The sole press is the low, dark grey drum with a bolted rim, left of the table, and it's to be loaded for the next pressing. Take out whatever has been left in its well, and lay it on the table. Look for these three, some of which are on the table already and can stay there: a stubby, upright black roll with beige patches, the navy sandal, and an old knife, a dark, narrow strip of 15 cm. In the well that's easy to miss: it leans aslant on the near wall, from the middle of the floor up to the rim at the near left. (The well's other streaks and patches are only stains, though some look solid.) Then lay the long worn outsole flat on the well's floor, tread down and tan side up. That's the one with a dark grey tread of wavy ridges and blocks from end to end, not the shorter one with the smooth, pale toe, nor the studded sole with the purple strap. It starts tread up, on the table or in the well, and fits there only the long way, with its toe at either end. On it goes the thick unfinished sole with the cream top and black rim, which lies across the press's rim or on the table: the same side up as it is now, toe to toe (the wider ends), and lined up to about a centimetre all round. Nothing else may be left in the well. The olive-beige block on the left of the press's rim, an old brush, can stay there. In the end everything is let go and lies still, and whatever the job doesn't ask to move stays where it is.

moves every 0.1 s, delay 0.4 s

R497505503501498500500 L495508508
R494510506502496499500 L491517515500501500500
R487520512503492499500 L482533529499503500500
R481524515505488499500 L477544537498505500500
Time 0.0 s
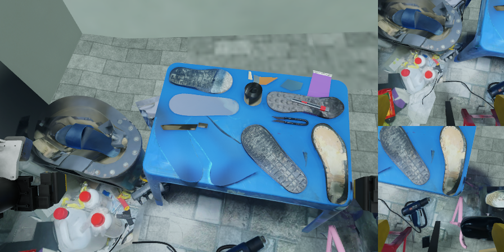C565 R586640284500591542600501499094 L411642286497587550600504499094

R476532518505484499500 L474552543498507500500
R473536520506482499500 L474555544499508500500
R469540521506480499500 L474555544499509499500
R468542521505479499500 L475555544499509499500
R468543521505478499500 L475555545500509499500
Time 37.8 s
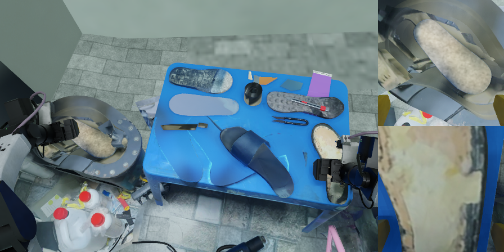C565 R596711313504592538600499490093 L376711343485588545597504524093

L500502500
L500502500
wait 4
R500500501500500500460
R500500501500500500460
R501500500500500499465
R501500500500500499467
R501500500500500499467
R502500500500500499467
hold
hold
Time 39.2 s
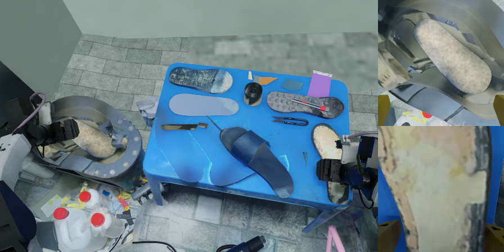C565 R596711313503592538600500491071 L376711343485588545597504524093

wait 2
R501491503502501499490
R502483505505501499490
R502475507507501498490
R502468508509501498490
R501472508508500499490
R500480505506500500490
R499488504503500501490
R498490503503500501490
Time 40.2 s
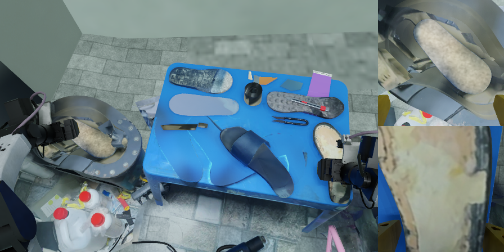C565 R596710313505592539600499491071 L376711343485588545597504524093

R499489504503500501490
R499489504504500501490
R499489504504500501490
R499492504
R499496503
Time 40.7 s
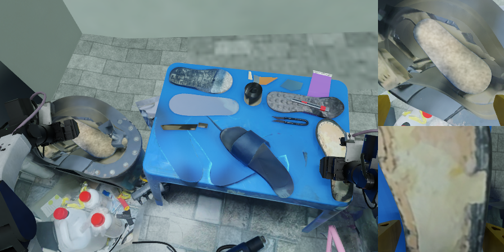C565 R597706314506590543599497490071 L376711342485588545597504524093

R499499502
R499499502
R498499502
R499499502
hold
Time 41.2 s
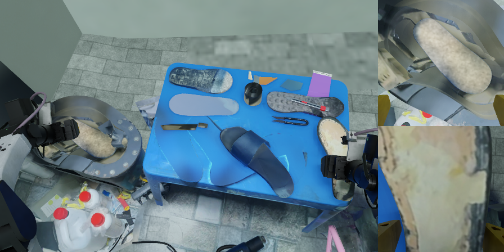C565 R597703314507589545599497490071 L376711342486588545597504524093

hold
hold
hold
R491493501500497500490
R481486501500494499490
R468478500500490499490
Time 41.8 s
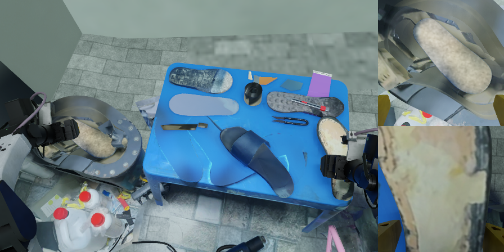C565 R597703314506589545599498490071 L376711342486588545597504524093

R458472503501486499490
R450468506502483498490
R445468508501481498490
R444471507501480498490
R446474506501481498490
R447478505501481498490
R445479505500481497490
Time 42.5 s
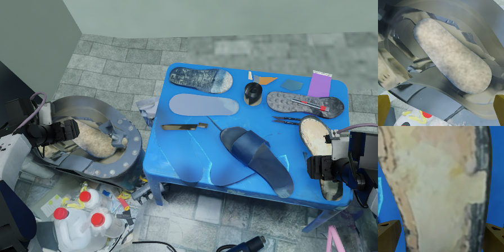C565 R581697313499590543600499505071 L376711342486588545597504524093

R441483505500479497490
R438488506498478497490
R434499505496477496490
R431504504495476495490
R429508503496474495490
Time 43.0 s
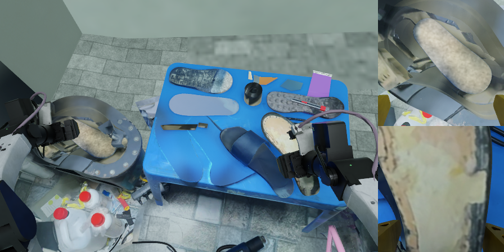C565 R557687314489590542595498530071 L376711342486588545597504524093

R428510504497473496490
R429515504497472496490
R430520504497471497490
R435525503497471497490
R439528502498471498490
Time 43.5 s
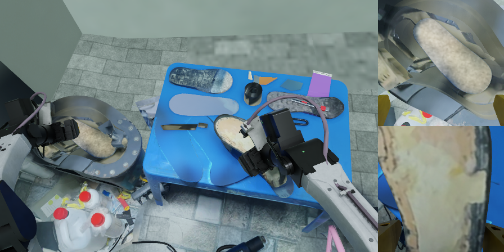C565 R531683316481591536584496555071 L376711342486588545597504524093

R447534502498471499490
R451539501498471500490
R459545499498470500490
R463548498498469501490
R474544495497474501490
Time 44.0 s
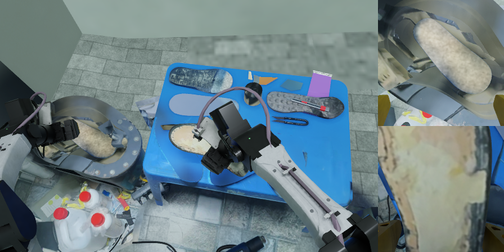C565 R501689319471592526557495582071 L376711342486588545597504524093

R482539494497480501490
R489530493497487500490
R492525494497491500490
R493518496498494500490
R493515496498495500490
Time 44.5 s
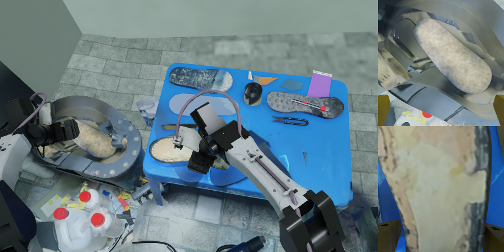C565 R488703319463592514530497595071 L376711342486588545597504524093

R494514496498496500490
R494513497498496500490
R494514497498496500490
R494514496498497500490
R496513495498497499490
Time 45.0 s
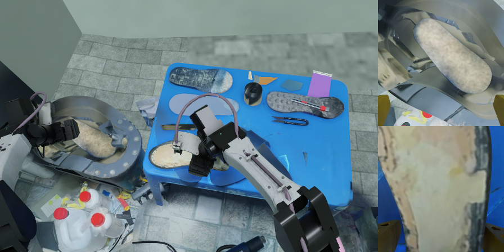C565 R487707318463592510524499597071 L376711342486588545597504524093

R496507496
R497502498
R498500498
hold
hold
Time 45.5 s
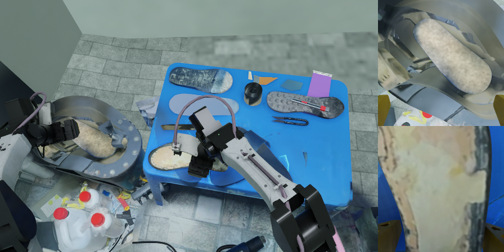C565 R486710318463592508521500598071 L376711343485588545597504524093

hold
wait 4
R501500500499501500524
R501500500499501500524
R501500501500500500519
R502503500
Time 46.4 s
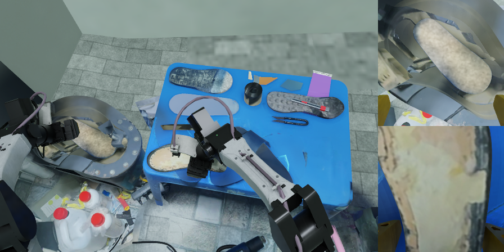C565 R485711317462592508520500598071 L376711342485588545597504524093

R503503500
R502503500
R502495501501501500500
R501487502502501501500
R500479503504501502500
R499471504505501503500
R501463504506503503500 L511493499501505501500
R503455503507505503500 L523485498503510501500
R507452500507508502500 L542481494504518501500
R512455497507510500500 L561475492505526501500
R518460493506513499500 L571467494507531501500
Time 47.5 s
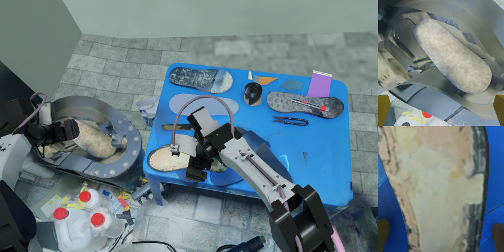C565 R485709317461592508520500598093 L376711342485588545597504524093

R521462491505515498500 L571465494508533501500
R529459488505519498500 L573468491508534500500
R534456486505521498500 L576472488507535500500
R543453483505524498500 L582473487507538500500
R549452483506526499500 L587473485507540499500
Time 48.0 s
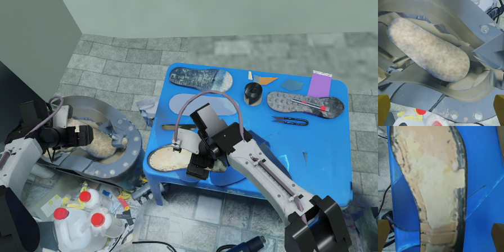C565 R488697317462591516528495596093 L393708339496588547600504501093

R562455480504529500500 L589474482506541499500
R571459479503531500500 L589476480506541499500
R579463480502532501500 L589477480506542499500
R580466479502532501500 L588477481507542498500
R580468478501532502500 L587474485509543497500
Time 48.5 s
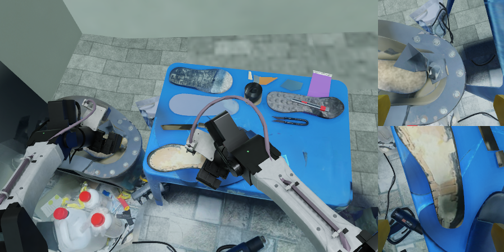C565 R501682309469591527550492586093 L424700336518585549591505458093

R578469478502531503500 L587475488510544497500
R576470479502530504500 L584486486508545497500
R574472478502529505500 L582499484505545498500
R566476480502525504500 L573507484505544498500
R557480481502522504500 L566508485506543497500
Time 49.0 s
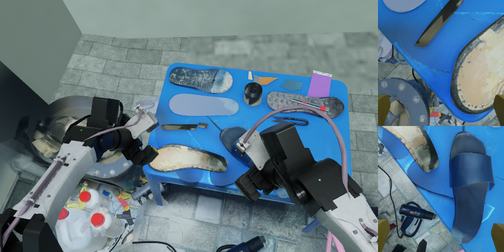C565 R527668301477590536576493565093 L456695329539584537562506421093

R542487485501517503500 L551508487507538496500
R532491487500513503500 L540509490507534495500
R519496491500508502500 L526511491504525496500
R510497494501505502500 L517512493502518496500
R504497495501502501500 L511507493501512497500
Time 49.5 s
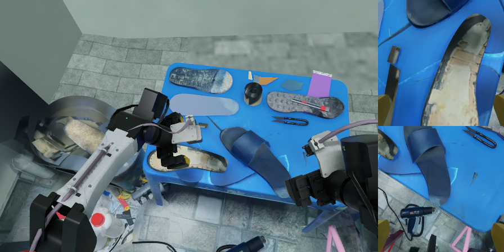C565 R558655294488588546595497532093 L489695323555582513507511401093

R504497495 L509502494500508497500
R505497495 L508498494500505496500
R505497496 L508497494500504496500
R504498496 L508498494499504497500
R502500497 L508498494499504497500
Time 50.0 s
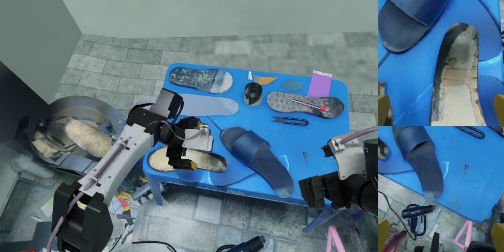C565 R564654292489588545597499525093 L495700321558582502484514402093

R501503498 L507499495499503497500
R501504498 L504500496
R501503499 L502501498
L500501499
L499502499
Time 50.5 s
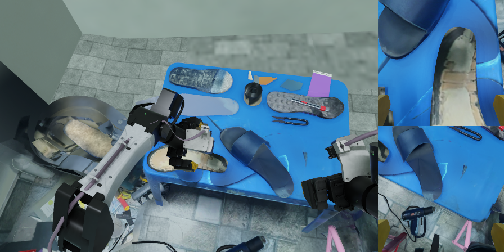C565 R565652291489587548597499524093 L496699321559581501481515403093

L499502499
L499502499
L499502499
L499502499
L499502499
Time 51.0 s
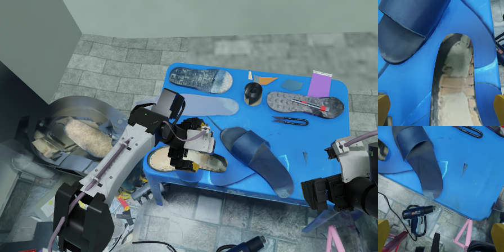C565 R565653291489588547597499523093 L498699320561580500480515403093

L499502499
L499502499
L501511498498500502500
L503519497497501503500
L504528495495501504500
L503532495495501504500
L501528497496501504500
L499524498496500503500
L498520500497500503500
L498517500498500503500
L499509502
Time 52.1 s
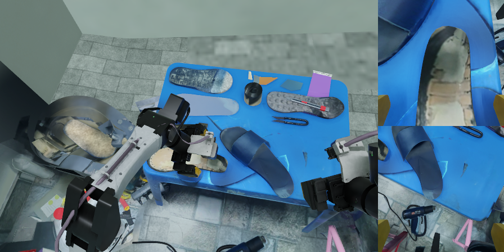C565 R565653291489588547597499523093 L499708317558581493478508403093

L499502503
L500498504
L500498504
L500498504
L500498504
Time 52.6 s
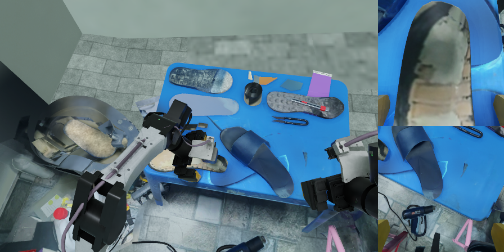C565 R565653291489588547597499523093 L498716315556582488478501403093

L500498504
L500498504
L500498503
hold
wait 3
L500500500500500499460
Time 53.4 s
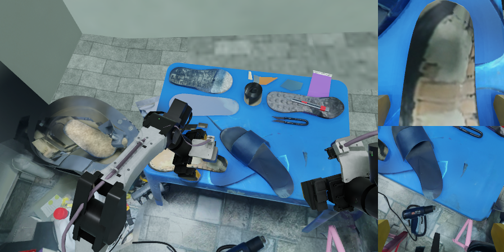C565 R565653291489588547597499523093 L498715316555583490478503403093

L500500499500500499460
L500500499500500499465
L500500500500500499471
L500500500500500499471
L500500500500500499471
hold
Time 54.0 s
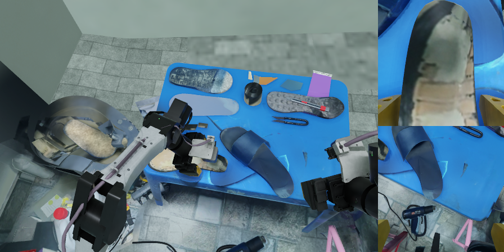C565 R565653291489588547597499523093 L498715316555583490477503403067

hold
hold
hold
hold
L501491500501500499490
L502483501503500498490
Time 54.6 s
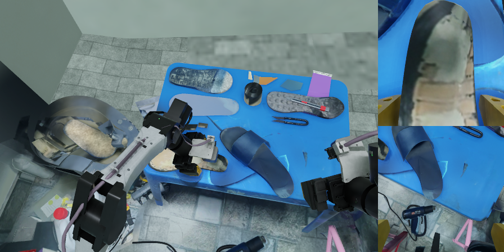C565 R565653291489588547597499523093 L498715317555583490477503403067

L502476503505500498490
L502468504506500497490
L502469504506500497490
L502470504506500497490
L502471505506499497490
L502472505505499498490
L502472505505499498490
L502472505505499498490
L502475505504499498490
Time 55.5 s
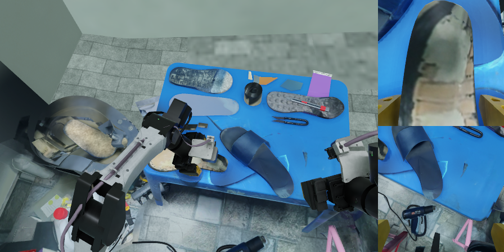C565 R565653291489588547597499523093 L498715316556583491477504403067

L501483503
L501493502
L501499502
L501499502
L501499502
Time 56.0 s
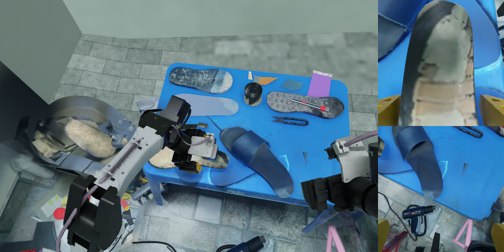C565 R565653291489588547597499523093 L499709318557582494477509403067

hold
L500502501
L500503500
L500503500
L499504499
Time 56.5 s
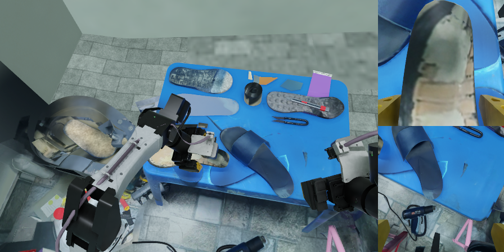C565 R565653291489588547597499523093 L499707318558581495478510403067

L499503499
L500503499
L494500501500499501490
L488496503501497500490
L481493504501495501490
L473491504501493501490
L463485508503489501490
L457481511504487501490
L444480513504484503490
L435483515504481504490
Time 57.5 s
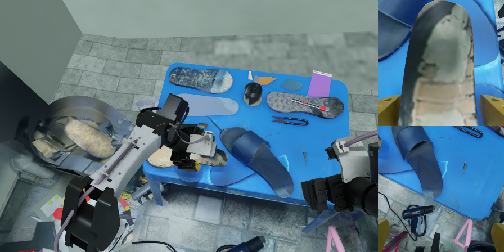C565 R565653291489588547597499523093 L497707318558582495480509402067

L425488517504478505490
L420491517504477506490
L417495516503476506490
L416497515503476506490
L417501515503476507490
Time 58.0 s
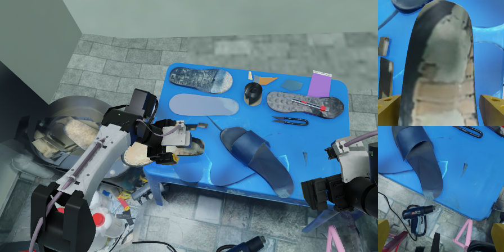C565 R565653291489588547597499523093 L477700325557582510500512401067

L418503514503475507490
L420505513503476507490
L421507512503476507490
L425509512503476507490
L428513510502476506490
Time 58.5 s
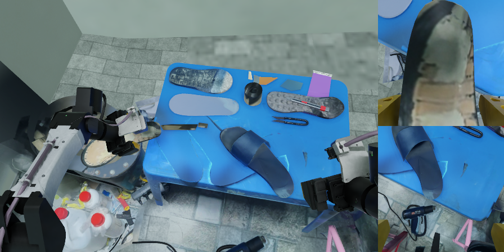C565 R565653291489588547597499523093 L444698335546583531531517407067

L433519508500477505490
L436524508499477505490
L438533509497477504490
L438537511497476504490
L433537515499473503490
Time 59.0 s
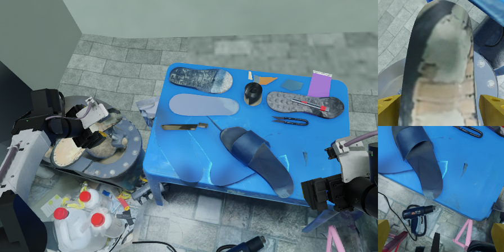C565 R565653291489588547597499523093 L413697344528582550557527423067

L429535518500469503490
L429537519501465502490
L431540518501462501490
L439542516501459499490
L444543516502457497490
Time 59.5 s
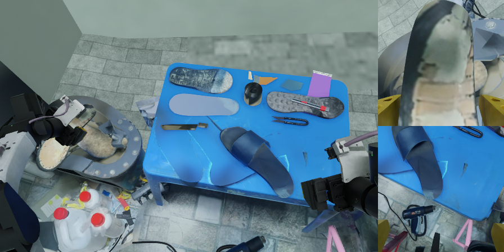C565 R565653291489588547597499523093 L389706350510581557577530443067

L454541514503456495490
L462539513504455494490
L472537510504456493490
L480536508505458493490
L490534506505461494490
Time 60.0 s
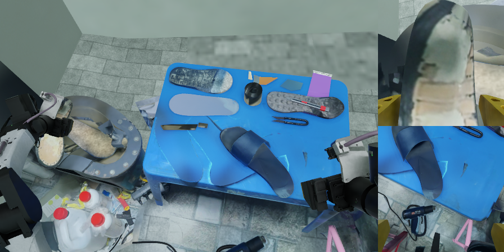C565 R565653291489588547597499523093 L368717359487579560593531479067

L499534505505465494490
L504532504505468494490
L505530502504470494490
L504528499503473495490
L503527498503475496490
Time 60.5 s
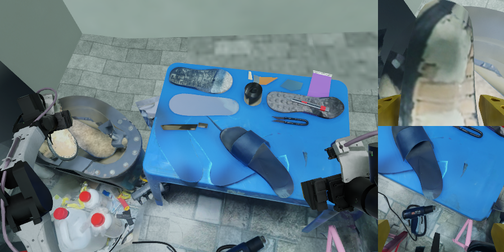C565 R565653291489588547597499523093 L359729365466579552593518532067

L504527497502477497490
L506527496502478497490
L508528495501479498490
L508529495501480498490
L507529494500482499490
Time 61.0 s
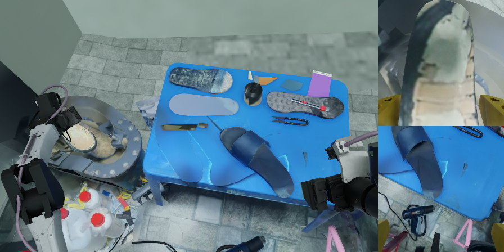C565 R565653291489588547597499523093 L363737367460580545580506560067

L505528492500485499490
L501522492499489501490
L498517493498492503490
L496514493497495504490
L497514494497496504490
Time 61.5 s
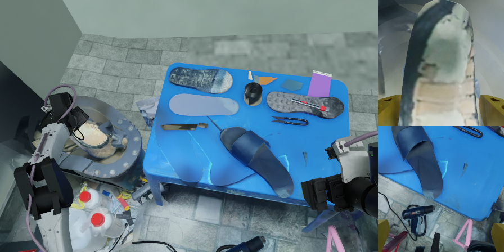C565 R565653291489588547597499523093 L368743367457582539566498575067

L498514494497497504490
L498514494497498504490
L498513494497498503490
L499509496498499502490
L498503498
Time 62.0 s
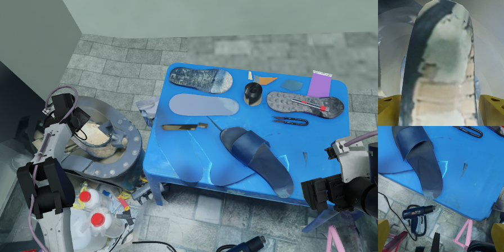C565 R565653291489588547597499523093 L368745367456582537561496579067

L499499501
L499498501
L500498501
hold
hold
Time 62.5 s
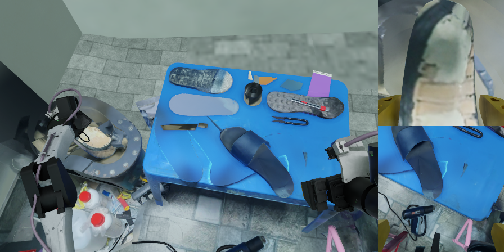C565 R565653291489588547597499523093 L367749364453582534559501581067

hold
L501504499
L501510497498500500490
L502516494496500499490
L502521491495500499490
L502523491495500499490
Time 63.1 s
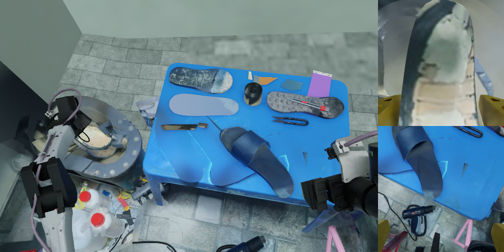C565 R565653291489588547597499523093 L367748365453581534559500581067

L502521491496500499490
L502513494
L501508496
L501506497
L501506497
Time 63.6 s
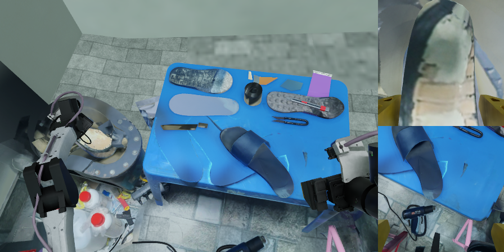C565 R565653291489588547597499523093 L367753363453582532559502581066

L501506497
L501506497
L501506497
L501505497
L501503498
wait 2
L500501499499500500521
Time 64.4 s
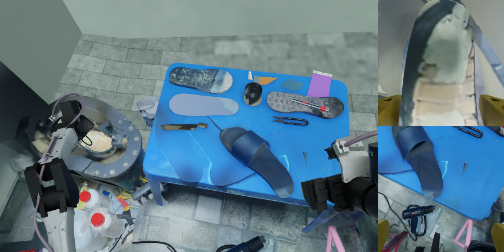C565 R565653291489588547597499523093 L368755362454583531559503581066

L500501499499500500521
L500501499499500500516
hold
hold
hold
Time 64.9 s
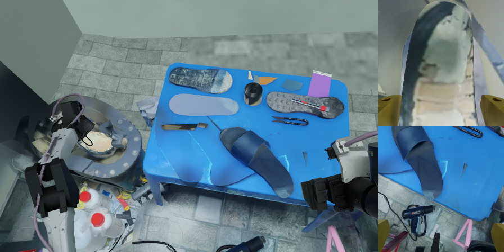C565 R565653291489588547597499523093 L368756362454583531559503581078

L499493503501500500500
L498485506503500501500
L497476510505500501500
L496468513506500502500
L496458516508501502500
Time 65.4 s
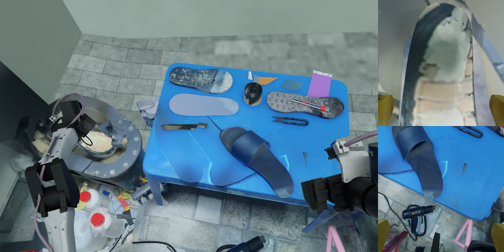C565 R565653291489588547597499523093 L368756362454583530559504581086

L495448519509501502500
L496440519509504502500
L497436518508507502500
L499437512506511501500
L501444507504514500500
L502448500502517499500
L503450497501518499500
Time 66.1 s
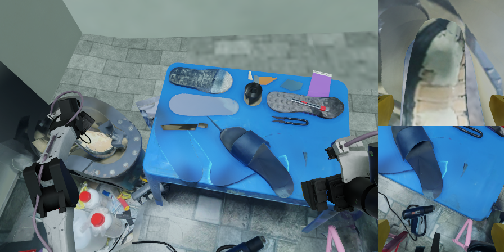C565 R565653291489588547597499523093 L367750364453582533560502580086

L502444492501520499500
L501438488502522499500
L503433479501525499500
L506431472500529499500
L509438466499530499500
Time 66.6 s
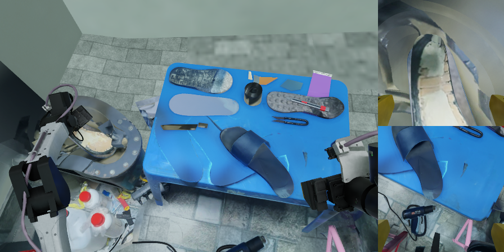C565 R565653291489588547597499523093 L371738363460583538572503570086

L513446461497531499500
L514462465496527498500
L514473471497523498500
L509480483500516498500
L505483490502510499500
